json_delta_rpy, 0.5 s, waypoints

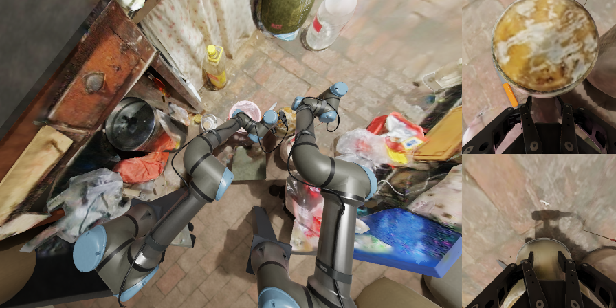R 807 -445 101, -10 15 -98, -84 -54 0, 56. L 681 -251 102, 14 -20 -97, -84 -54 -1, 56. Camera 390 -126 1097, 2 13 -99, 22 -97 -12

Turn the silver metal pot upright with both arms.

{"right": {"position": {"x": -2.9, "y": 2.9, "z": -7.7}, "rotation": {"roll": 0.1, "pitch": 0.1, "yaw": 0.0}, "grip": 0.63}, "left": {"position": {"x": 1.8, "y": -3.0, "z": -5.6}, "grip": 0.63}}
